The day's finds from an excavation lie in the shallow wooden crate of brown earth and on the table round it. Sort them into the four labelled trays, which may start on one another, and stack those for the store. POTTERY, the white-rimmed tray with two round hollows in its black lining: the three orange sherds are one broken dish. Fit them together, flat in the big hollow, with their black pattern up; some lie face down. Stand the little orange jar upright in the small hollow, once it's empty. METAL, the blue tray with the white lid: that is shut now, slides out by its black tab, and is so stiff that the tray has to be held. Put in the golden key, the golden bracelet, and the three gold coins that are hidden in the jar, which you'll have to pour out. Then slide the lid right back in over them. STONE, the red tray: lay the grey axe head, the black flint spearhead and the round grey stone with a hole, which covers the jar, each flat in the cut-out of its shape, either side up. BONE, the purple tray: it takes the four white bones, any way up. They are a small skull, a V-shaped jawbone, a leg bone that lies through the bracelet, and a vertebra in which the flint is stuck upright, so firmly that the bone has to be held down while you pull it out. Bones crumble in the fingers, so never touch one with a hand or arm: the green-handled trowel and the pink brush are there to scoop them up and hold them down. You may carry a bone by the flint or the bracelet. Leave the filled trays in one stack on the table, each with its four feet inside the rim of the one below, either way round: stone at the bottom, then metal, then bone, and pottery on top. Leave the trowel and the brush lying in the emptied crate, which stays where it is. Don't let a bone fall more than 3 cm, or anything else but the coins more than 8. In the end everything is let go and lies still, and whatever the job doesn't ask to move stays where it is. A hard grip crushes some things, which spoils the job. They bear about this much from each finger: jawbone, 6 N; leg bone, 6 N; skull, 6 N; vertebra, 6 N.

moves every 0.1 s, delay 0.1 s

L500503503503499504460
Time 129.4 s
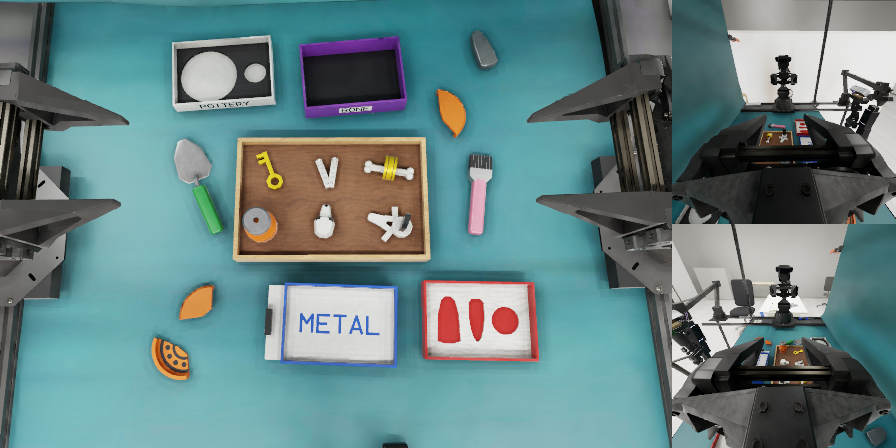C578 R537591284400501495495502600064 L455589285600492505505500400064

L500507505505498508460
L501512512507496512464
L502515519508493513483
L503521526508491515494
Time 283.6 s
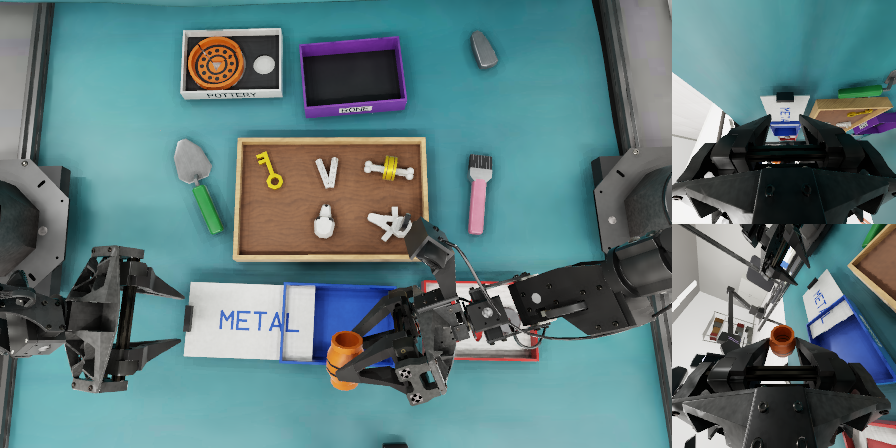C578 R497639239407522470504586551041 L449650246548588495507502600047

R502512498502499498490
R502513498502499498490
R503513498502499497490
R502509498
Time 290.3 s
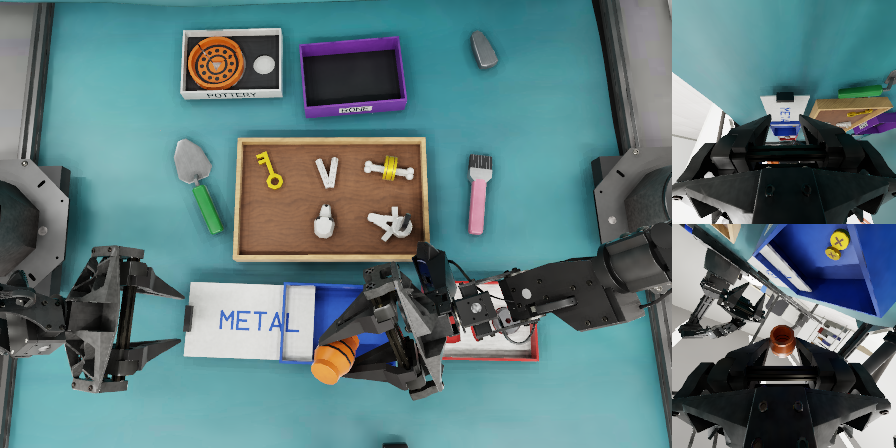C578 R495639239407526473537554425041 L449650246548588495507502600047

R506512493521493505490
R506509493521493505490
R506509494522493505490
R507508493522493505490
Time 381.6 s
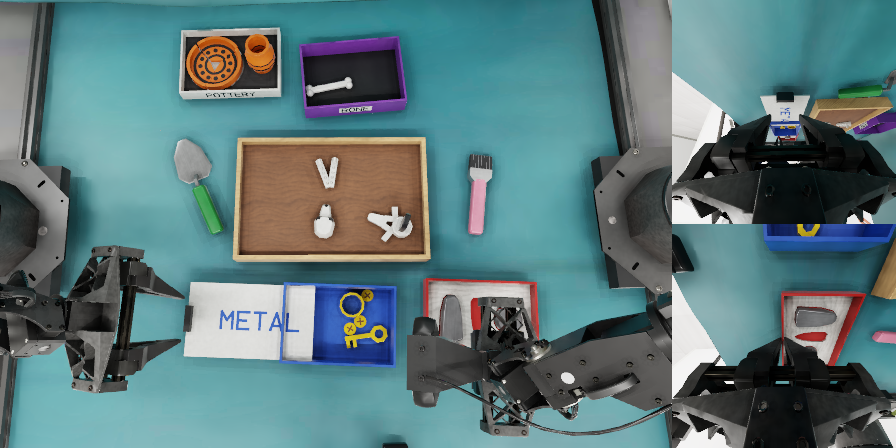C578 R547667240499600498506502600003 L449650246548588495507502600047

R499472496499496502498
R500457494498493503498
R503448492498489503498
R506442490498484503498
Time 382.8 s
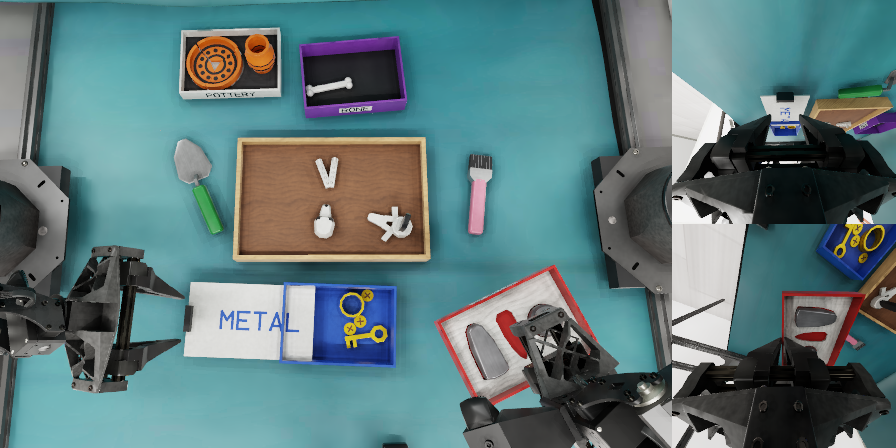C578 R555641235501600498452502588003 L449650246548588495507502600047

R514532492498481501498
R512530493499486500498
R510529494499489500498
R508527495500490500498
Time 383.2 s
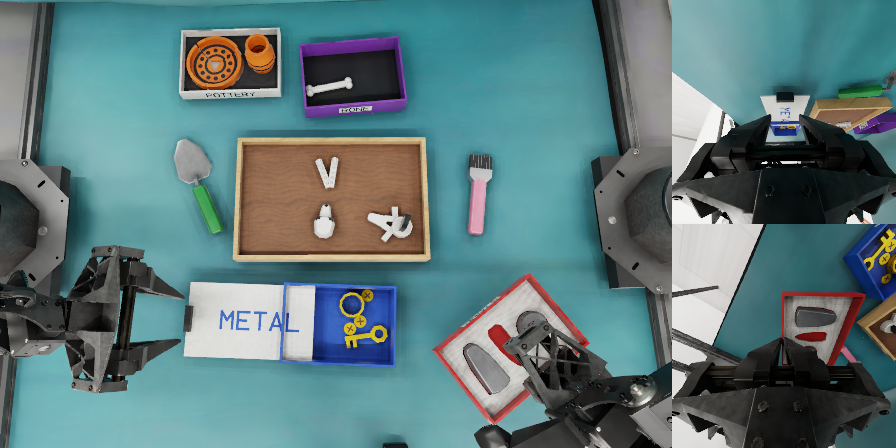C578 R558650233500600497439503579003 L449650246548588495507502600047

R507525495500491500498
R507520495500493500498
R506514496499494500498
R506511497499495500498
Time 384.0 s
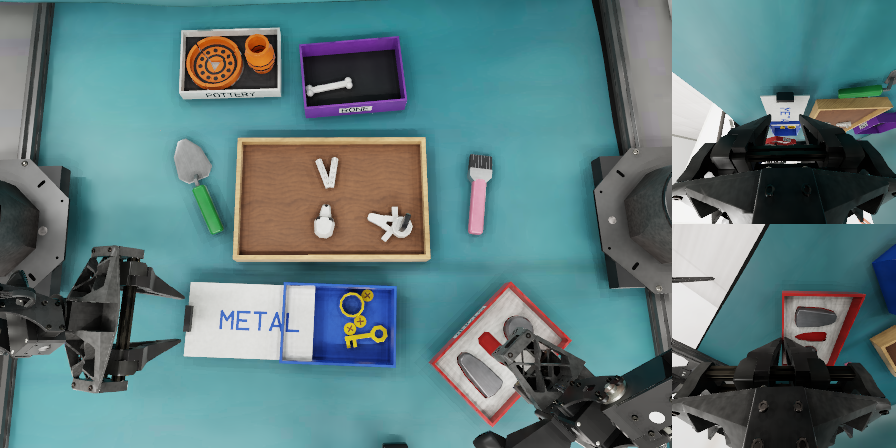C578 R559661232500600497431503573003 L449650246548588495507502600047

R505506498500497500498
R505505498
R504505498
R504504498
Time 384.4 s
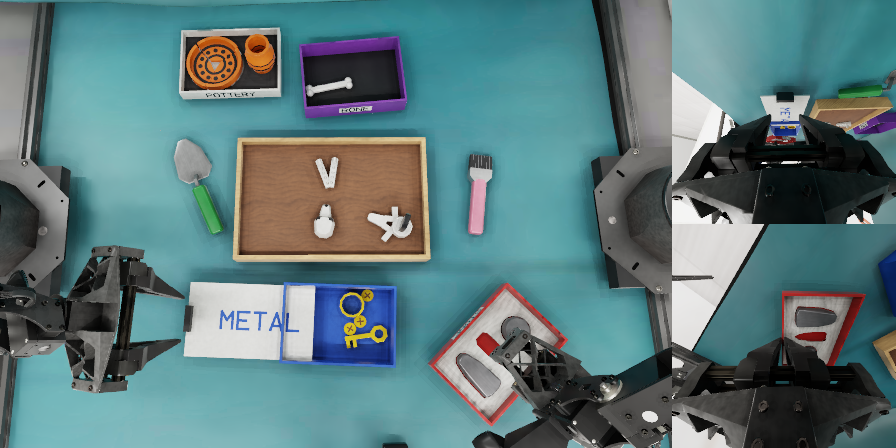C578 R559663232500600497430503572003 L449650246548588495507502600047

R504502499
R504501499
R504501499
R505501499
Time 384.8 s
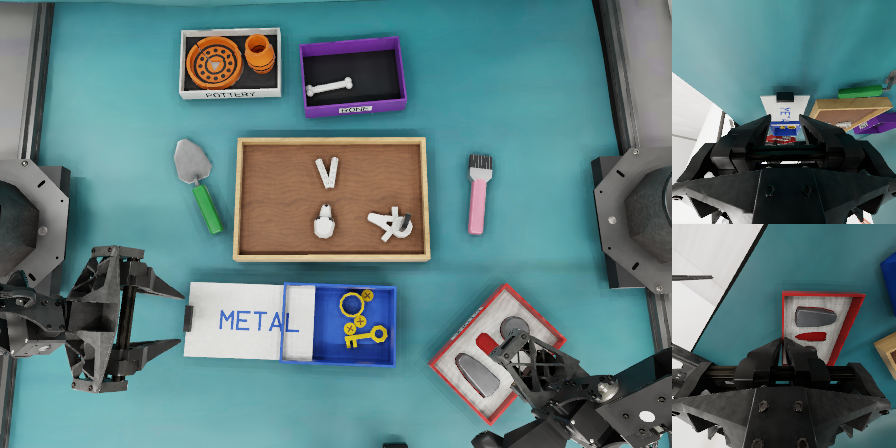C578 R559664232500600497430503572003 L449650246548588495507502600047

R503500499
R502500499
hold
hold
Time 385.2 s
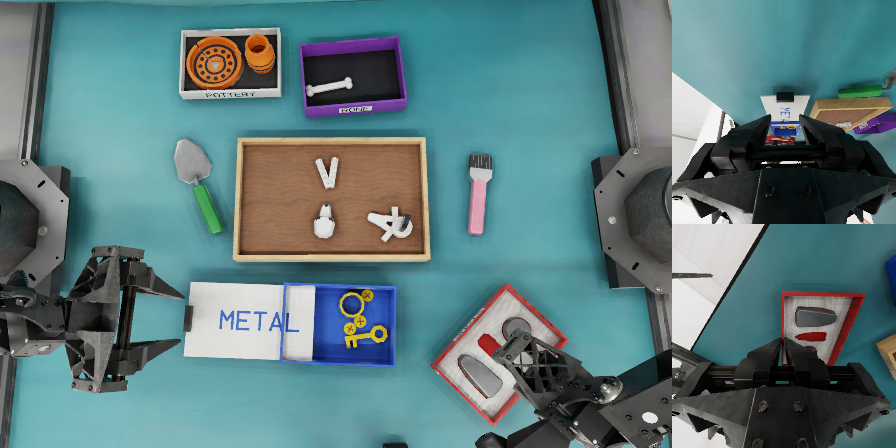C578 R560664232500600497429503571003 L449650246548588495507502600047

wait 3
R500502500
R500504499
R499506499500499500498
R500508500
R501508500
R501508501
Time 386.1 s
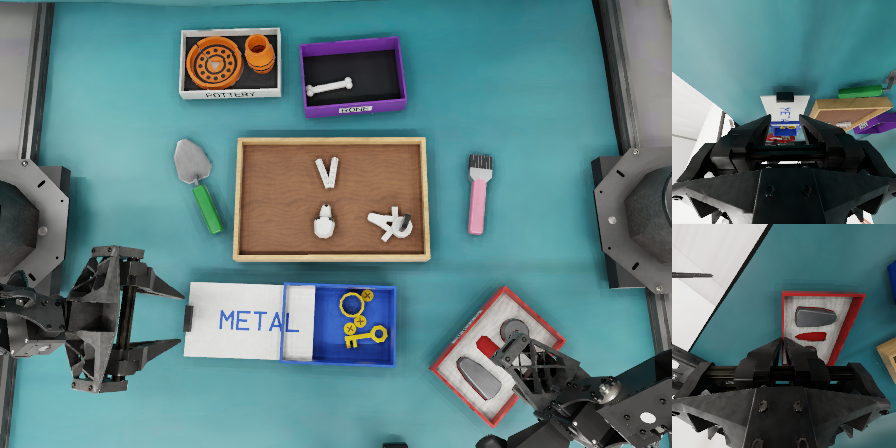C578 R560665231500600496428503570003 L449650246548588495507502600047

R501507501
R501505500
R501504501
R501503501
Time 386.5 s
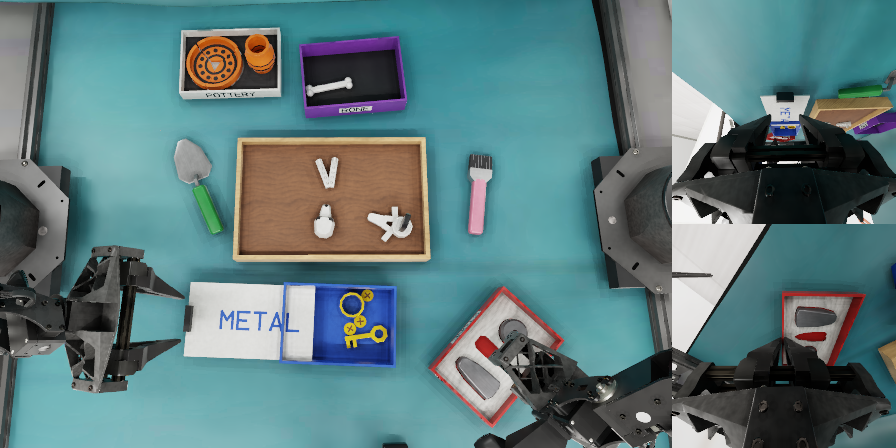C578 R560667231500600496428503570003 L449650246548588495507502600047

R501503500
R500503501
R500502500
hold
R501501501501500500514
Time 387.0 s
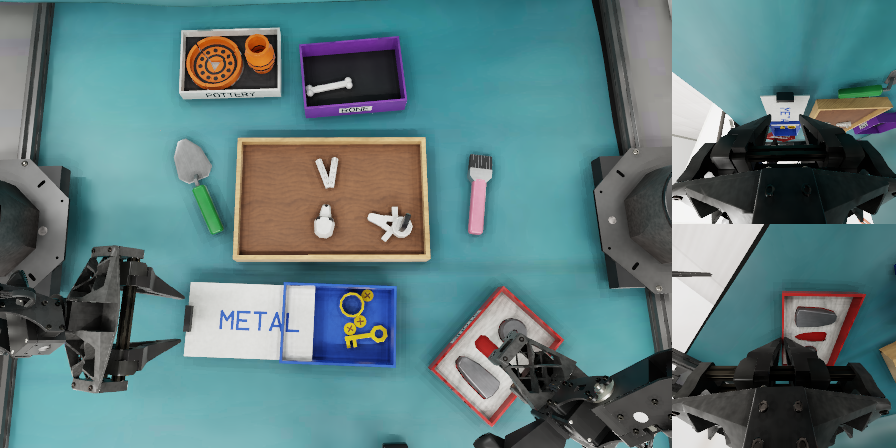C578 R560667231500600497428503570003 L449650246548588495507502600047

R501501500500500500510
R500500500500501500507
hold
hold
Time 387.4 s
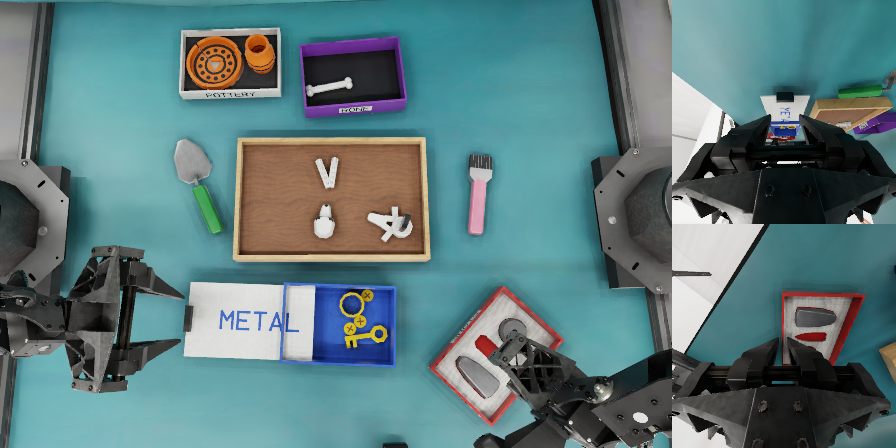C578 R560667231500600497428502569013 L449650246548588495507502600047

hold
R500498500
R500497501
R500485500
R499474499
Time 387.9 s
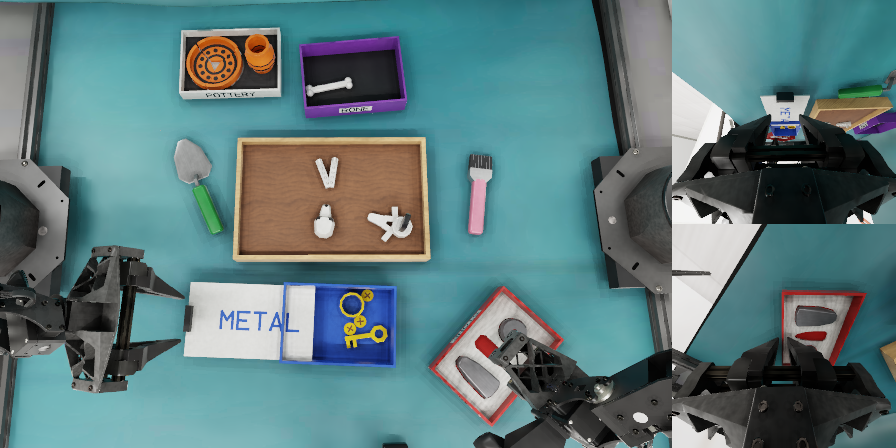C578 R561667232501600498428502570013 L449650246548588495507502600047

R497469498
R495469496498500503500
R495479496498500502500
R494486495498500502500
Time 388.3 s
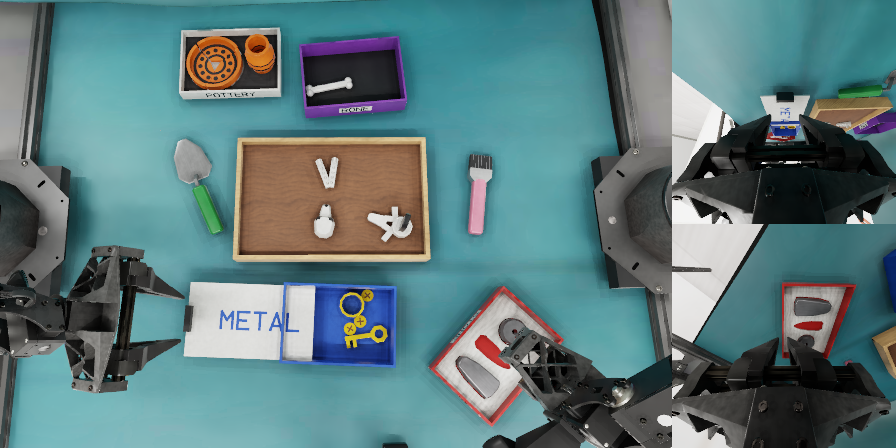C578 R562660233502600499429502570013 L449650246548588495507502600047

R495492495
R494492495498500503500
R494492495498500503500
R495493495498500502500
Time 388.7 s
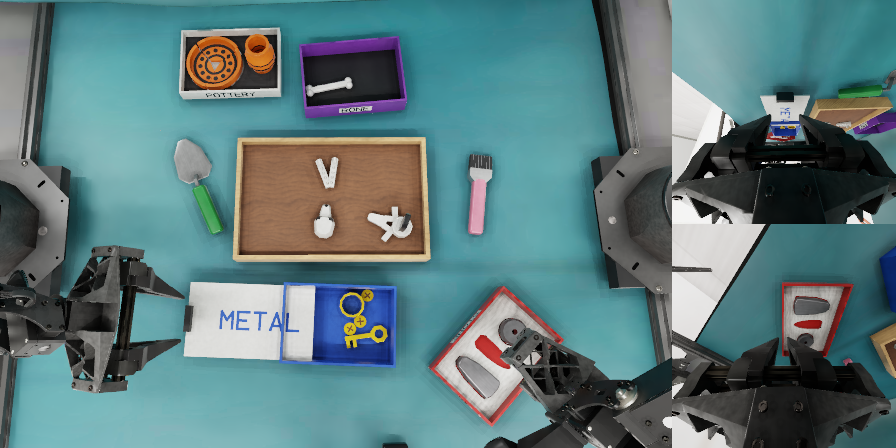C578 R562659233502600499429502570013 L449650246548588495507502600047

R496494496
R498496498
R499497499
hold
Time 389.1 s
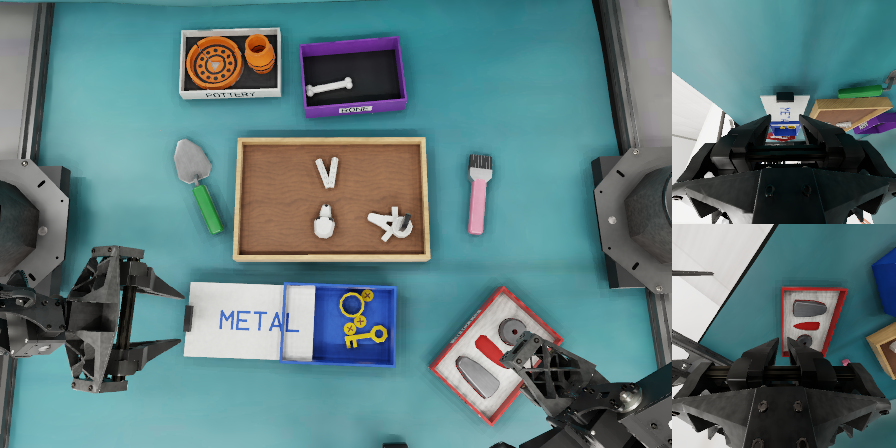C578 R561658231500600498429502570013 L449650246548588495507502600047

hold
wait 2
R498501505501498501528
R497501510502497501528
R495503522504493502516
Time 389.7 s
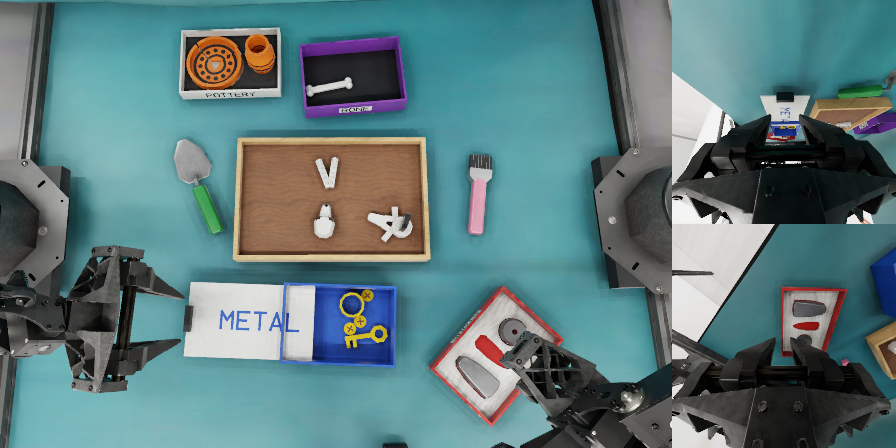C578 R560657232500600498428501569031 L449650246548588495507502600047

R493504533507490502500
R493507543509488501500
R493507547511487501500
R495507542509490500500
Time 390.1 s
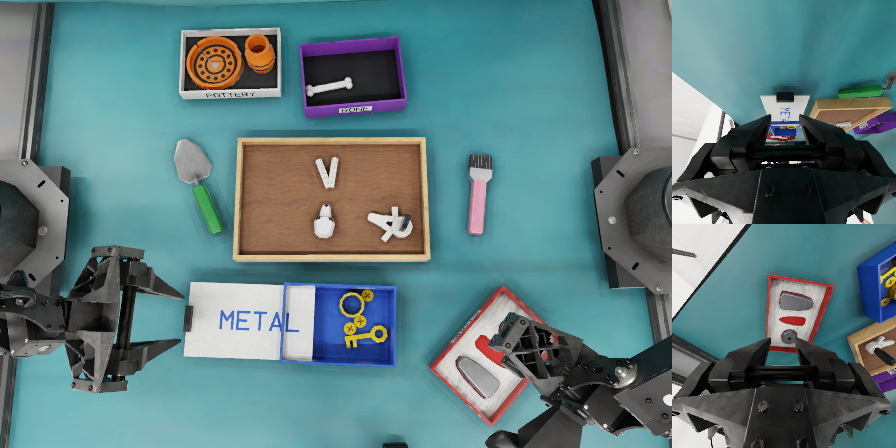C578 R557658241496600504419495558040 L449650246548588495507502600047

R496507541510490499500
R496507544511489498500
R497507542510490497500
R496507543510491496500
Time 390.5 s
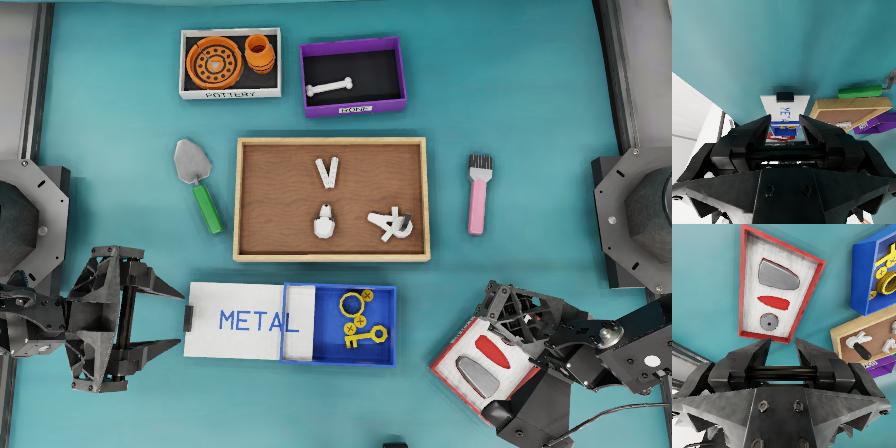C578 R554658254494599514411489545040 L449650246548588495507502600047

R496507545511491494500
R498507543511492494500
R498509544511492492500
R500510542511492490500
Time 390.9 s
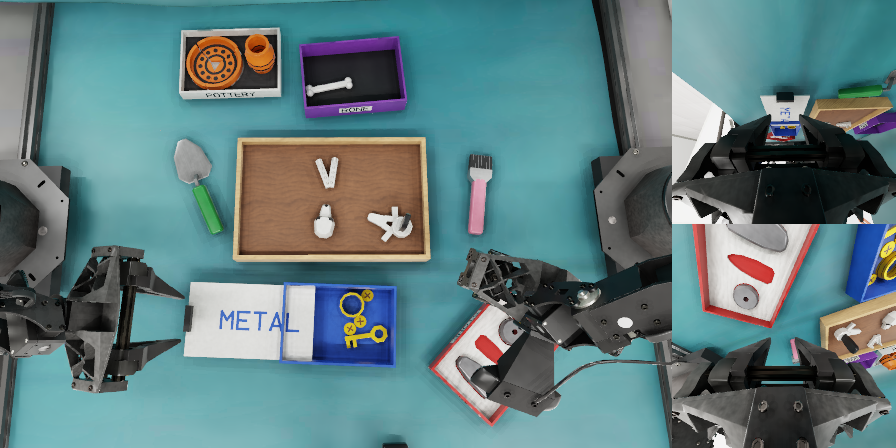C578 R550659267495597524406488532040 L449650246548588495507502600047

R501510539510493490500
R502508528507496492500
R502508523506496493500
R502507522505497493500
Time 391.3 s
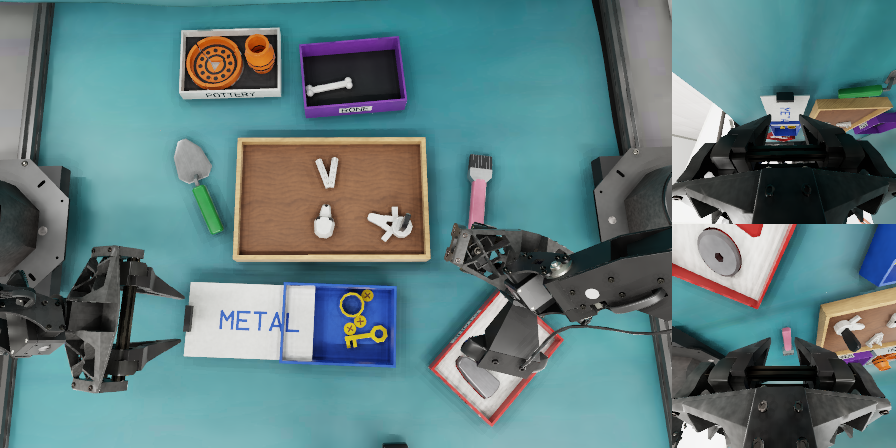C578 R549660278501595533403493522040 L449650246548588495507502600047

R501506521505497494500
R501505517504498494500
R500505514504498495500
R501505513503498495500
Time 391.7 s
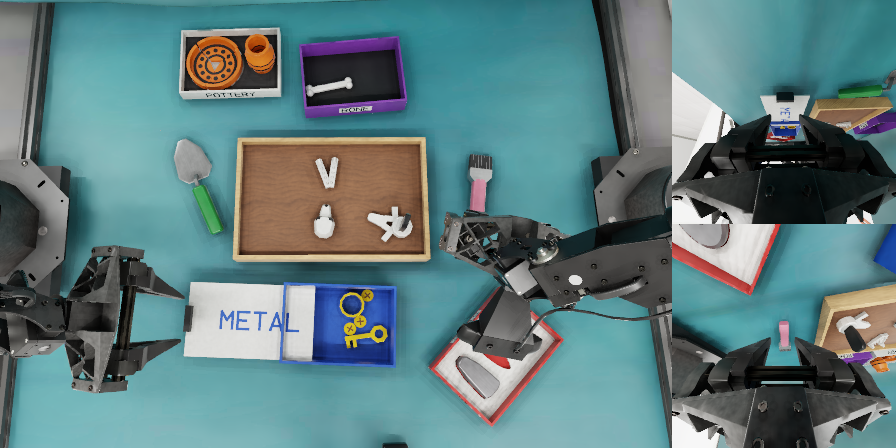C578 R548661283503593536402496519040 L449650246548588495507502600047

R501505512503499496500
R502505513503499495500
R502505513503499495500
R503504510503499496500
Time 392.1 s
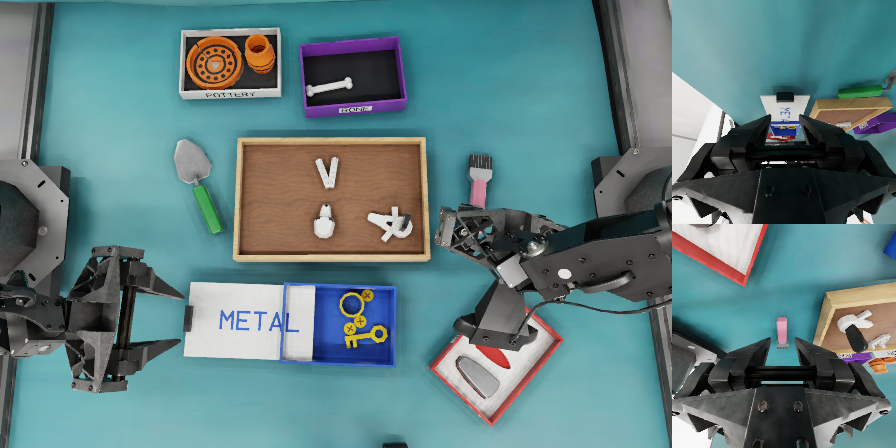C578 R548661285505592538401498516040 L449650246548588495507502600047

R503504507502500497500
R503504504
R503505504
R504505504
R503504504
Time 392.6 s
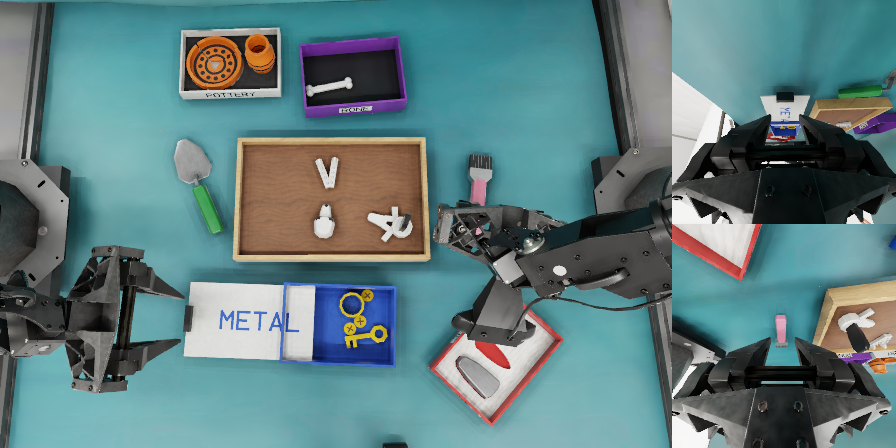C578 R547661286506592539401499516040 L449650246548588495507502600047

R503503504
R503502503
R502501502
R502501501
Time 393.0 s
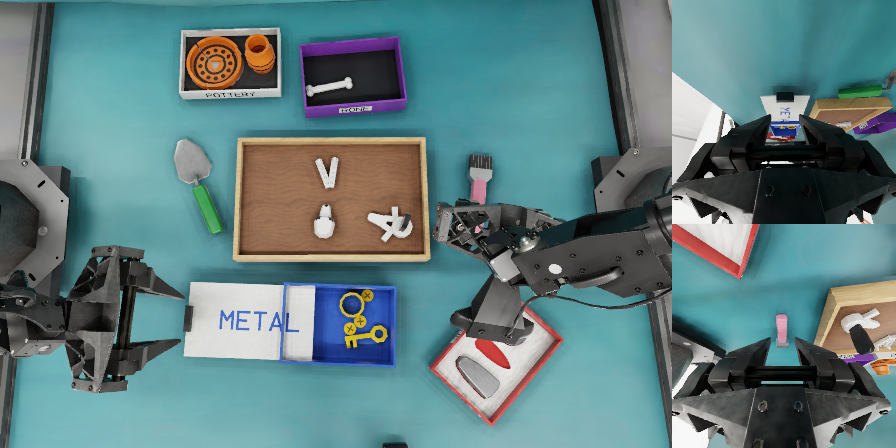C578 R548662287507591540401501516040 L449650246548588495507502600047

R501501500
hold
R501501501
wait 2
R501504501
R502508503
R502511504
R503513505
R502512504
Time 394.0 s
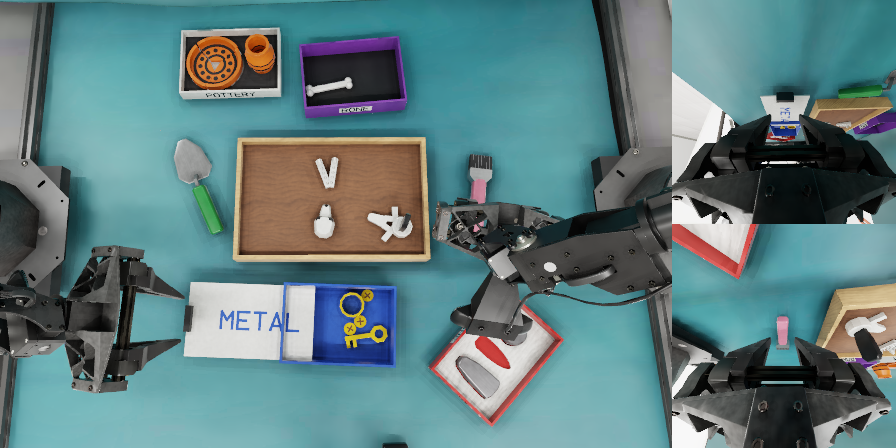C578 R548665288508591540401502515040 L449650246548588495507502600047

R502508503
R501507502
R502508503
R502509503
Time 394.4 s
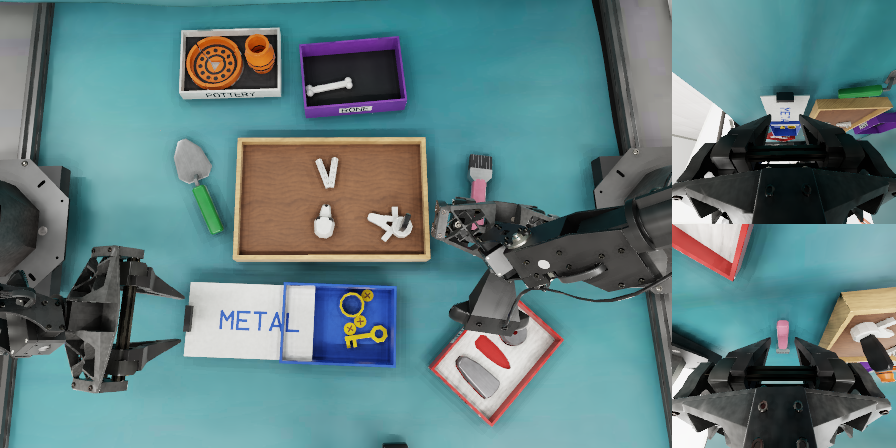C578 R549667289508591540401502515040 L449650246548588495507502600047

R501507502
R502506501
R502506502
R502505501
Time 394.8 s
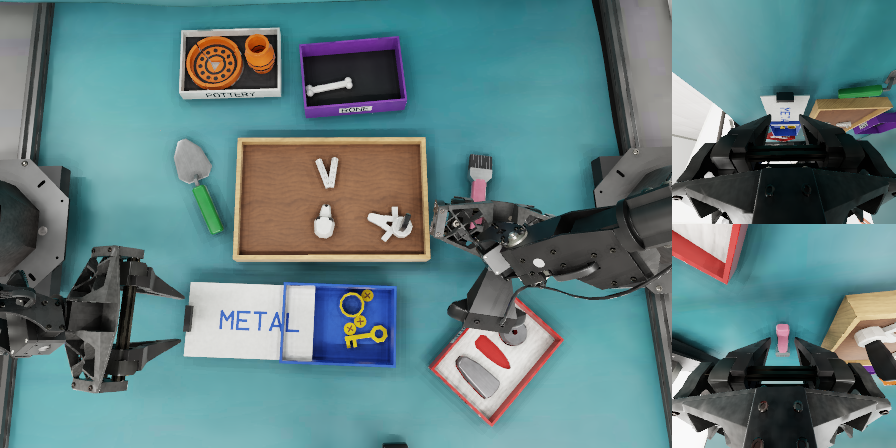C578 R549670290508591540401502515040 L449650246548588495507502600047

R501503501
hold
hold
hold
R501500500500502500461
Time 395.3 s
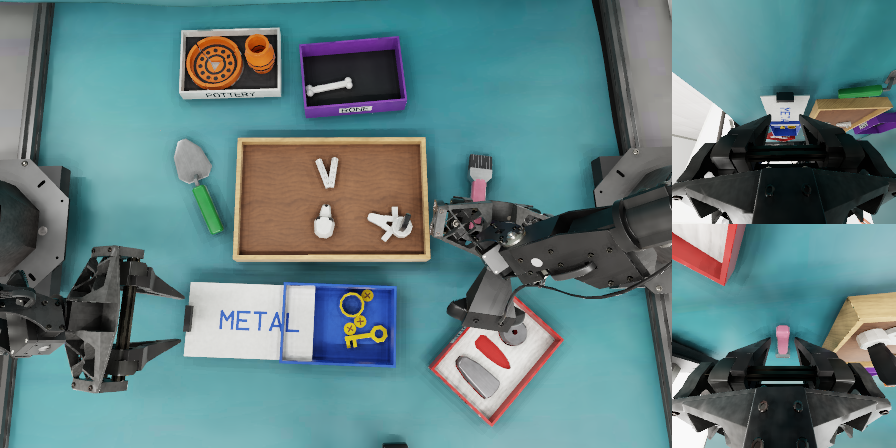C578 R549670290508591540401502515040 L449650246548588495507502600047

R500500499500501500461
R500500499500501500475
R500500500500500500483
R500500500500500500483
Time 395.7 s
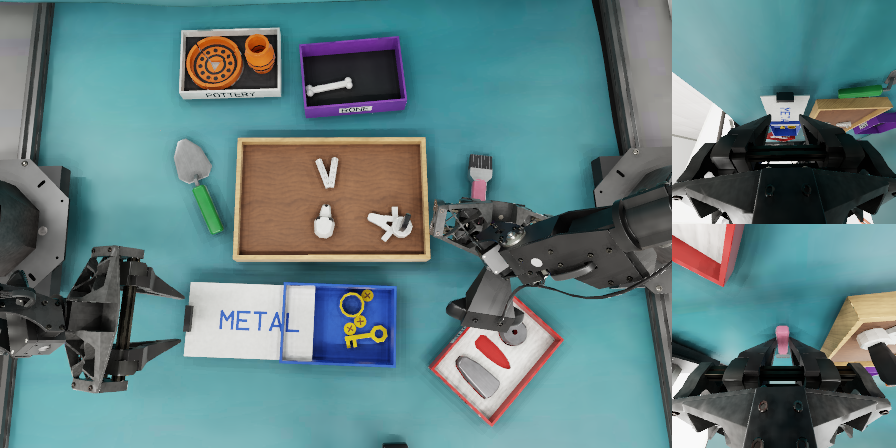C578 R549671290508591540401501516019 L449650246548588495507502600047

R500500500500500500483
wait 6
R500497499 L501500500499498500488
R501493499 L502500501498496501488
R505484496 L505500503495491501493
R509474495500498501490 L507501504493486501500
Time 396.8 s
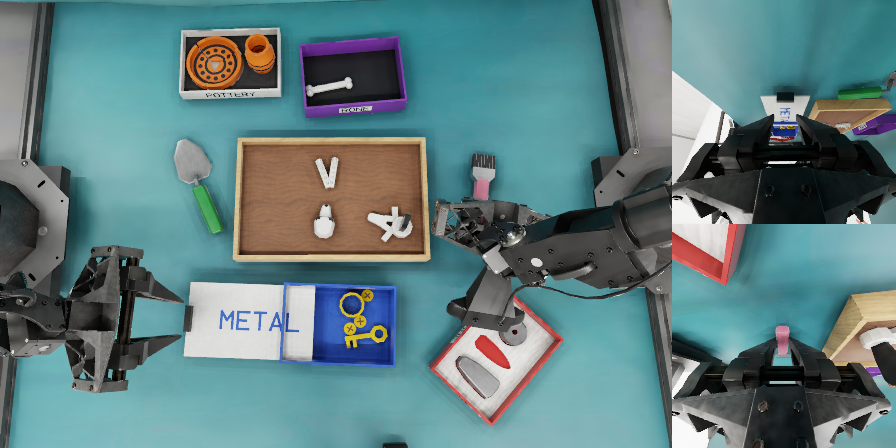C578 R550670290509591541402502517019 L449650247547588495505504600036

R515468492500495501490 L509499503491484500500
R520465490500494501490 L509499502491484500500
R520470490499495501490 L508498502492486501500
R521471490499495501490 L509498503492485501500
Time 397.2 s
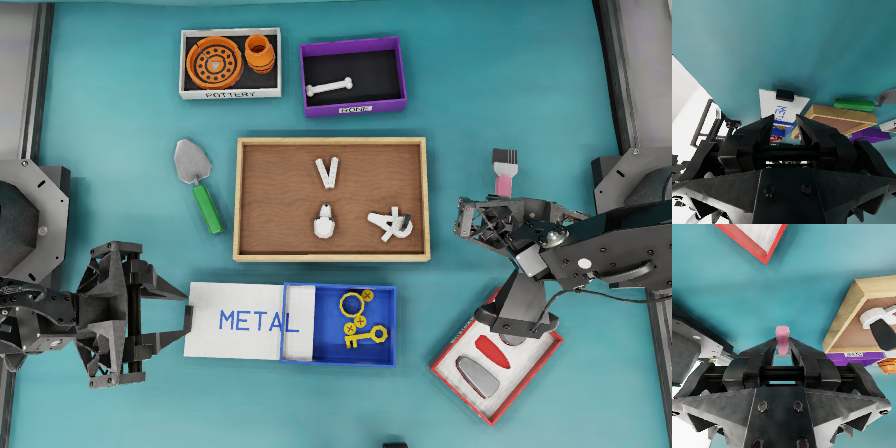C578 R555659289508591541401502514019 L452650248548588495487513598036

R524471490499495501490 L511498503490482501500
R519476492500495501490 L512498504489480500500
R514483493500496500490 L512498504488479500500
R507491496500497500490 L512498504488480500500
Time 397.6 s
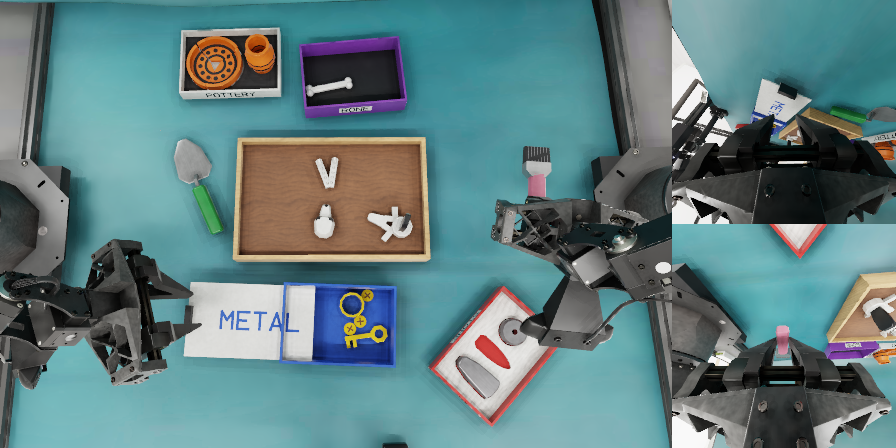C578 R562650286505591541401501511019 L455649249548588495466524591036

R503496498 L512498503488480501500
R500499498 L513497503488479500500
L512497503488479500500
R499500498 L512498503488479500500
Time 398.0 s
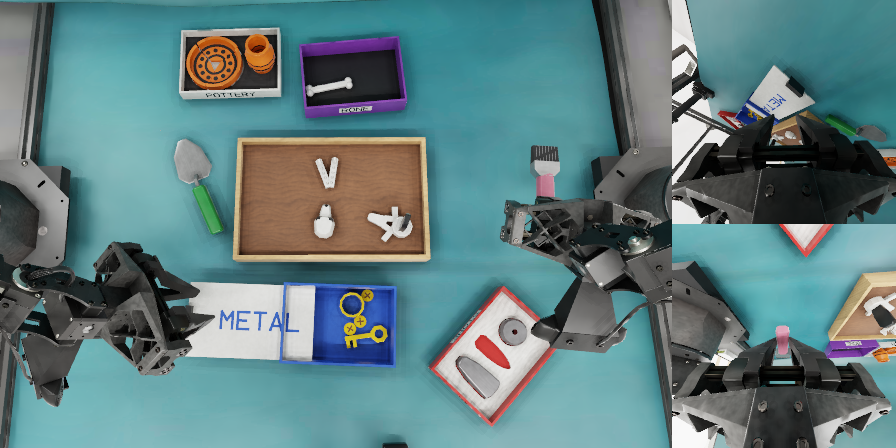C578 R564649286505591541400501510019 L460648251548588495445535576036

L512498504489479500500
R499499498 L513497503488480500500
L513497504488480500500
L513497505488479500500
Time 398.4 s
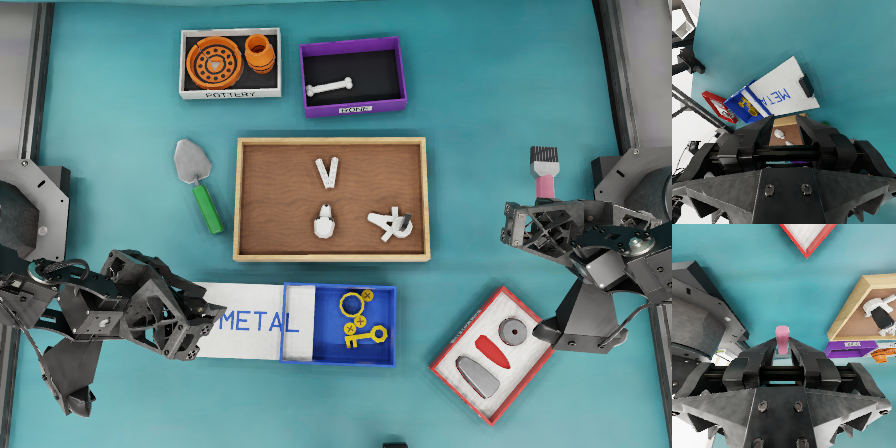C578 R564649285505591541400501509019 L463648253549587495428543555036

L513497504488479500500
L513496503488479500500
L513496503488479500500
L514496504488479500500
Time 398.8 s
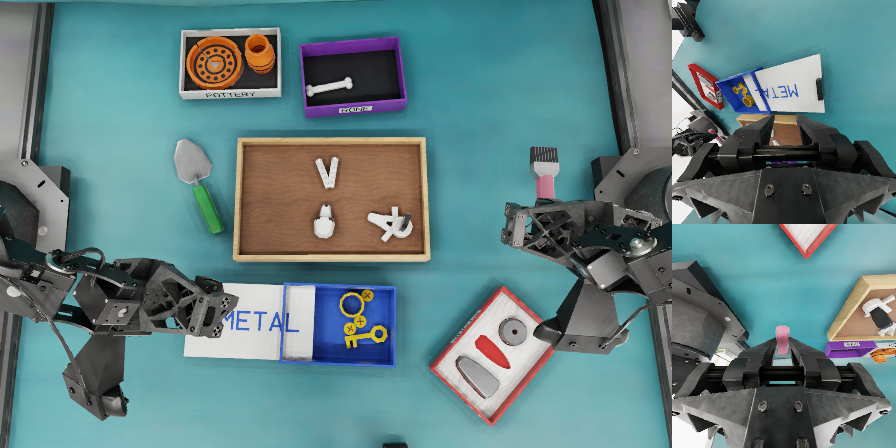C578 R564649285504591541400501508019 L467647255549587496417548529036

L513496505488479500500
L513496505489479500500
L513497505489479500500
L513497505489479500500
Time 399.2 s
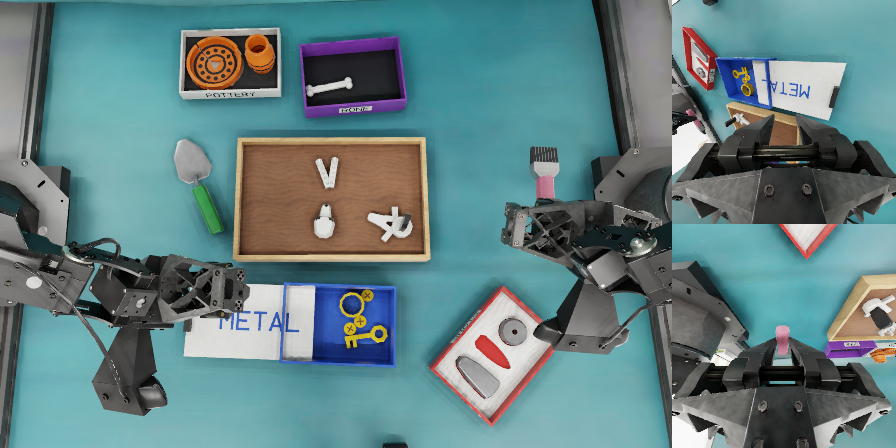C578 R564649285504591541400501508019 L471647258549587496413549501036

L513496505488479500500
L513496505488479500500
L514495505488478500500
L514495505488479500500
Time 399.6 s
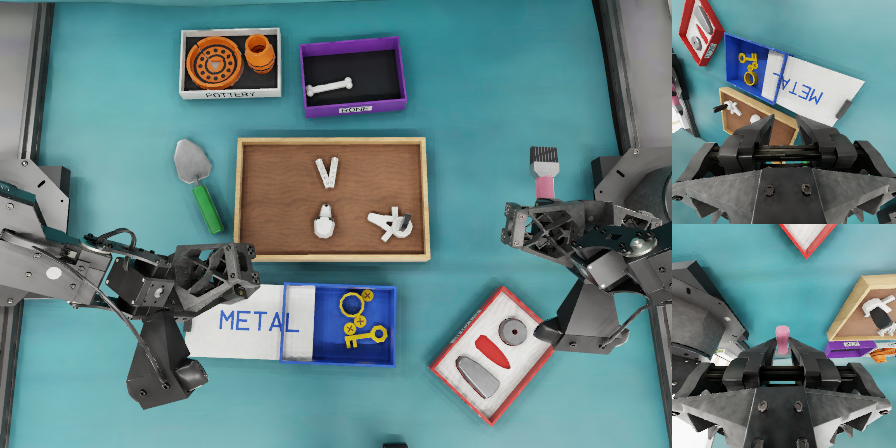C578 R564649285504591541400501508019 L475647261548587497416545469036

L514495505488479499500
L514495505489479499500
L514495505489479500500
L513495505489479500500
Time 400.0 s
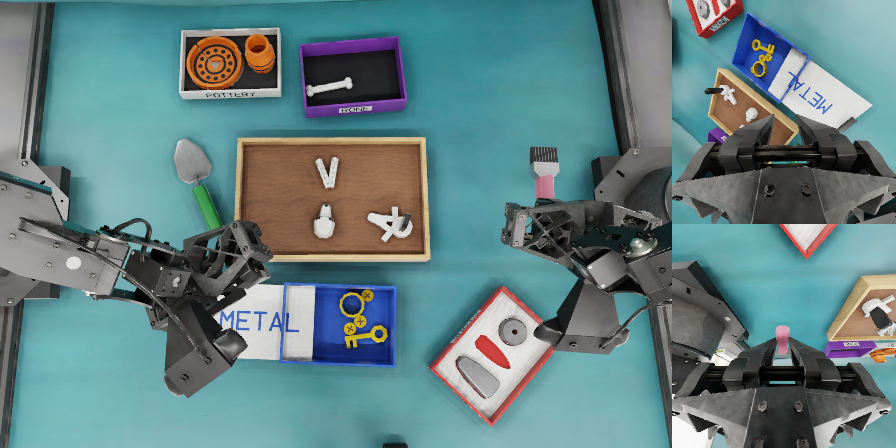C578 R564649285504591541400501508019 L477647263548588498425540447036

L513495506488479500500
L514495506488479499500
L514495506488478499500
L514495506489479499500
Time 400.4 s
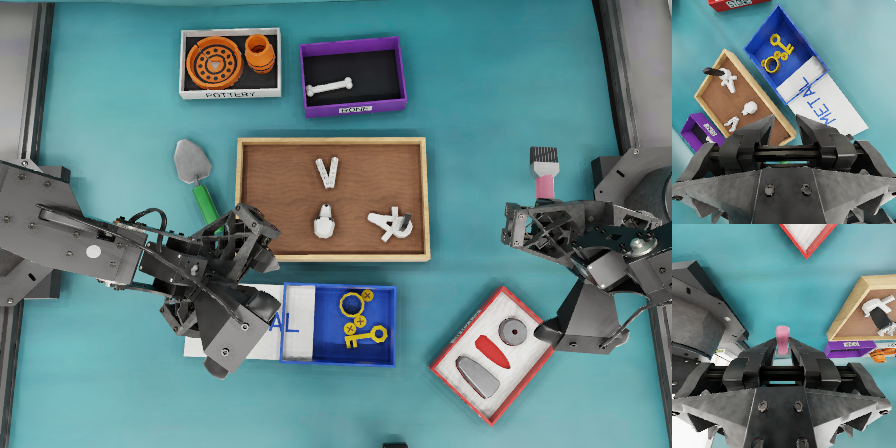C578 R564649285504591541400501508019 L480647266547588498442530425036

L514494506489479500500
L511494504493487499500
L510494504494488499500
L510494504493486499500
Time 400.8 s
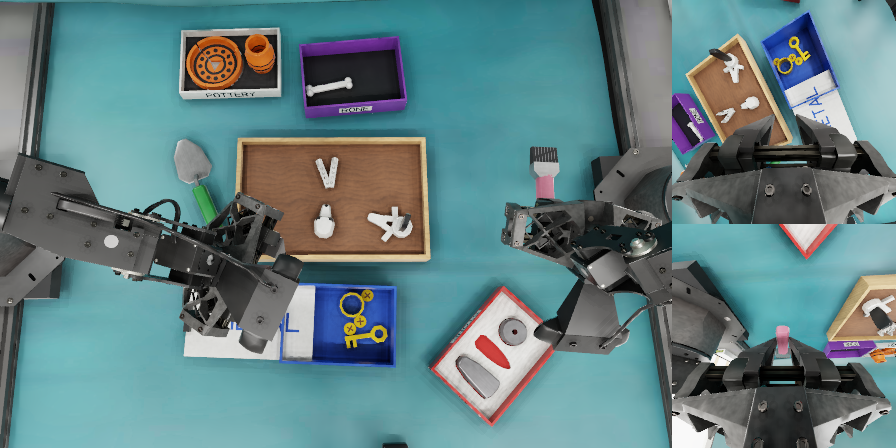C578 R564649285504591541400501508019 L482647268546589499459521411036

L511493503493487499500
L511494504492486499500
L511494504492485499500
L510494504493486499500
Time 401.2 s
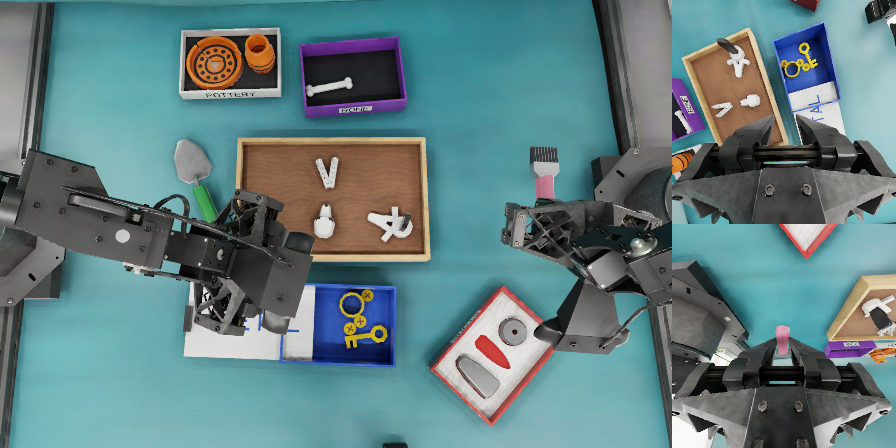C578 R564649285504591541400501508019 L484648269545589499473513404036

L509494503496492498500
L506495502498497498500
L505494501
L505494501
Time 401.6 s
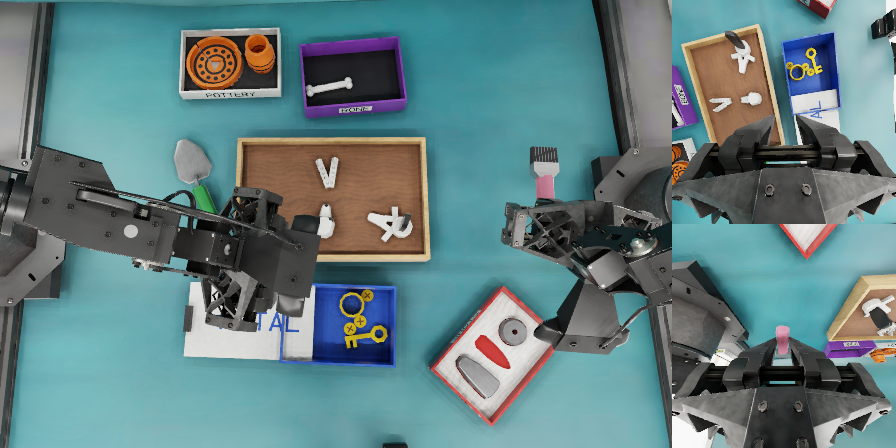C578 R564649285504591541400501508019 L484648269545589499482508402036

L505494501
L505494501
L504496501
L503496501
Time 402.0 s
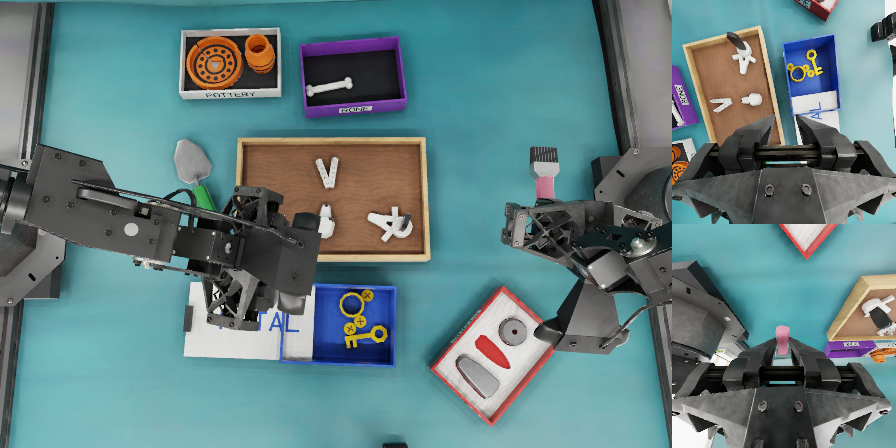C578 R564649285504591541400501508019 L485647270546589499483508402036

L502497501
L501497500
L501497500
L500498500
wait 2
L503499501496493500500
L507498503492485501500
L509500505490480502500
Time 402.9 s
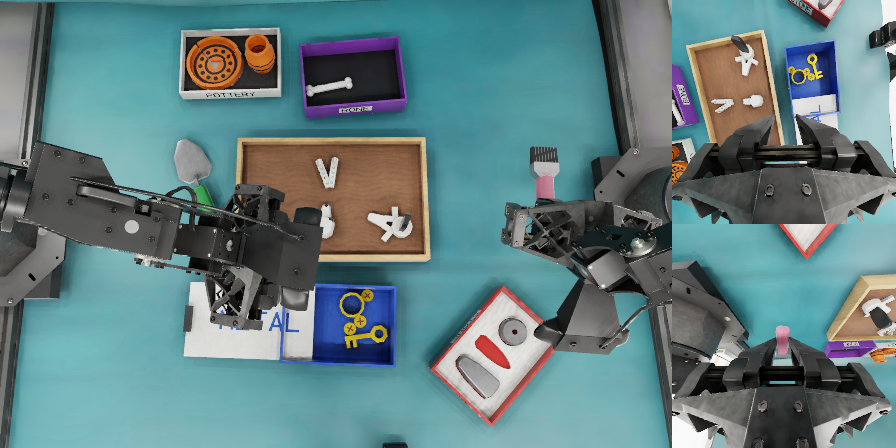C578 R564649285504591541400501508019 L486646270547588499488506401036

L509501506490480502500
L508505506490480503500
L508505505489480503500
L508506505489480504500
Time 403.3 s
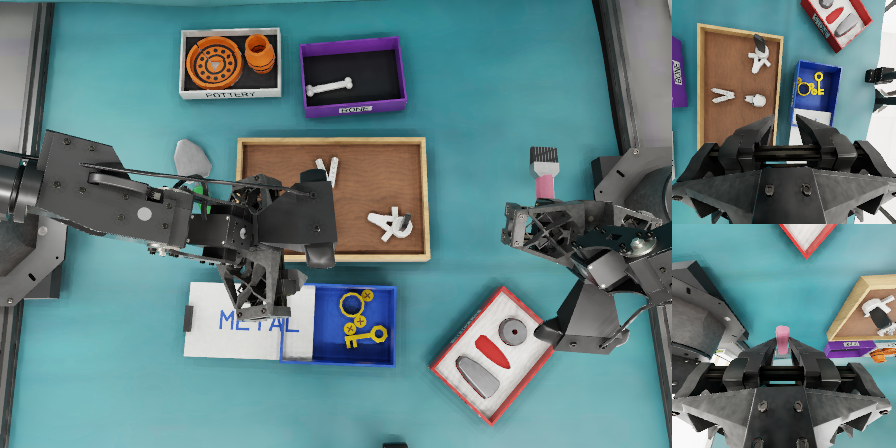C578 R564649285504591541400501508019 L489645272547588499513492401036

L508505505489480504500
L507506505490480504500
L508505506490480503500
L508505505490480503500
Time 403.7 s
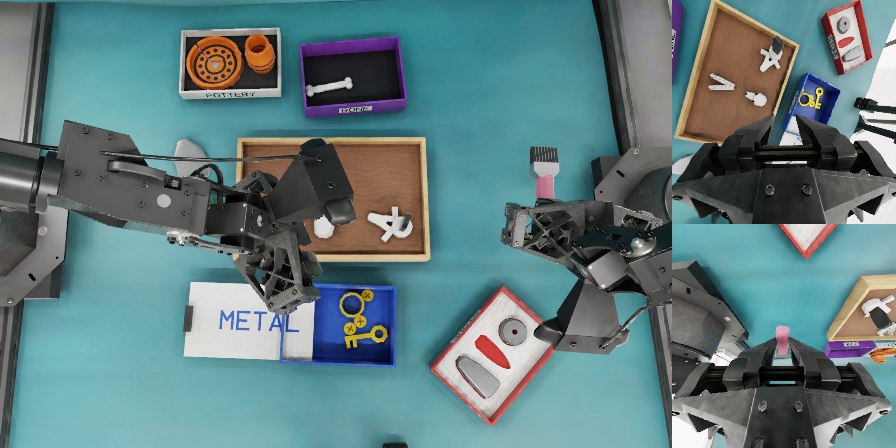C578 R564649285504591541400501508019 L491646273545589499537480409036

L508506506490480503500
L507506505490480504500
L508505505489480503500
L507505505489480504500
